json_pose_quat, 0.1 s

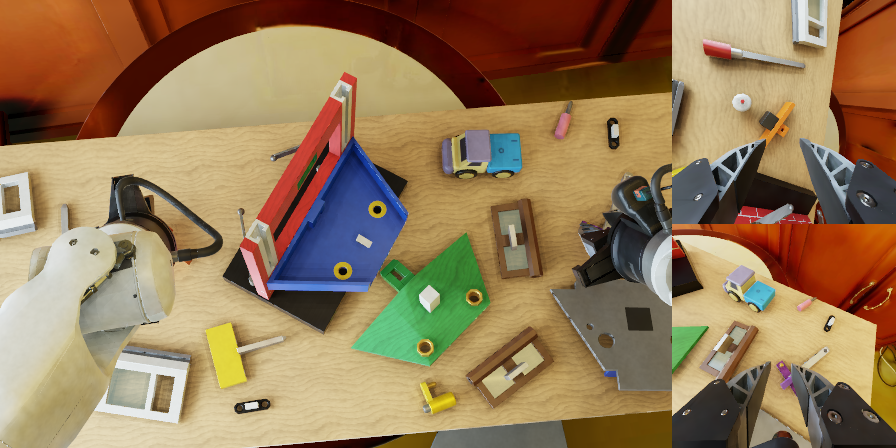R 354 -315 120, 51 14 -85, 37 -93 8, 25. L 396 179 149, 43 2 -90, 90 3 43, 41. Camera 110 14 1064, 29 -4 -96, -12 -99 0
{"right": {"position": [0.354, -0.315, 0.120], "rotation": [0.016, -0.942, -0.193, -0.275], "gripper": 0.025}, "left": {"position": [0.396, 0.179, 0.149], "rotation": [0.153, 0.677, 0.701, 0.161], "gripper": 0.041}}

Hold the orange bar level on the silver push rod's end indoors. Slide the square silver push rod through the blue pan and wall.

{"right": {"position": [0.341, -0.309, 0.119], "rotation": [-0.010, -0.963, -0.016, -0.270]}, "left": {"position": [0.402, 0.183, 0.149], "rotation": [0.121, 0.562, 0.814, 0.086]}}
